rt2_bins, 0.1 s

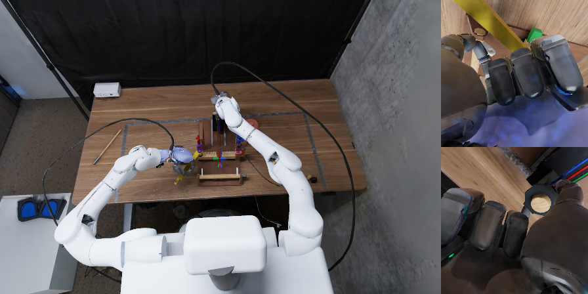R 724 -17 151, 0 -25 -97, -100 1 0, 48, tips -66 -138 238, -64 -198 238, -27 -148 136, -6 -149 133, 15 -156 127. L 400 135 133, -25 -4 -97, 82 -54 -19, 0, tips -45 169 221, -48 175 224, -23 156 128, -5 159 123, 14 165 116. Camera -113 17 1304, 48 -2 -87, -4 -100 0

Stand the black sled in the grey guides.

0 127 128 126 128 128 128 255 128 128 128 128 128 128 128 128 128 128 128 128 128 128 128 128 128 128 128 128 128 255 128 128 128 128 128 128 128 128 128 128 128 128 128 128 128
